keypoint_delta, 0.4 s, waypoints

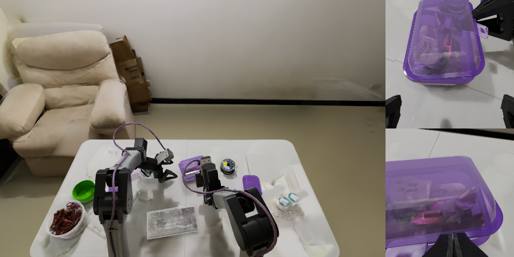R 51 841 502, -17 56 81, 98 0 21, 0. L -95 816 497, 82 56 12, 28 -21 -94, 89. Camera 911, 0 73 68, 100 0 0

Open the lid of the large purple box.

R499478511500499500500499500 L458459463507511581450468571
